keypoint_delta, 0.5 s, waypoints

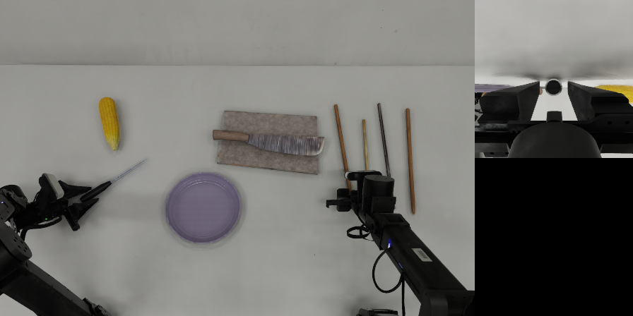R 302 880 344, 0 78 62, -100 1 -1, 34. L -409 883 342, 68 50 53, -62 0 79, 38. Camera 892, -1 89 46, 100 1 0

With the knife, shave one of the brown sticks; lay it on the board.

R500499500465499501533498502 L500498499525498470477498530
